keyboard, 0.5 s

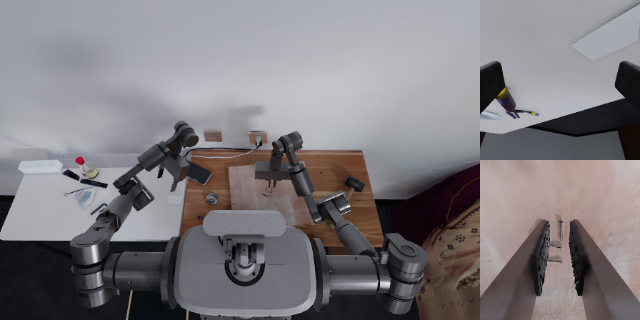R 127 1198 580, 0 100 0, 100 0 -2, 15. L -364 1173 582, -36 87 -35, 70 0 -72, 93. Camera 1251, -2 86 51, 100 2 0

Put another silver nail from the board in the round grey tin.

R> a2 f19 x2
